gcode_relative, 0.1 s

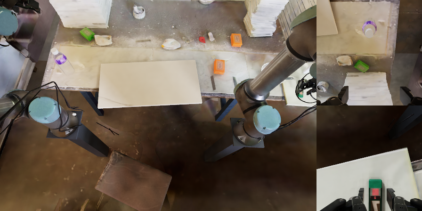R 246 -848 44, 0 0 -100, 26 96 0, 43. L 372 561 424, 48 0 -88, 0 100 0, 88. Camera -311 -25 1015, 41 1 -91, 4 -100 1

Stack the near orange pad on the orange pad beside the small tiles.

T1 G91 G1 X0.0 Y0.0 Z4.9 A0.0 B0.0 C0.0 S47.6
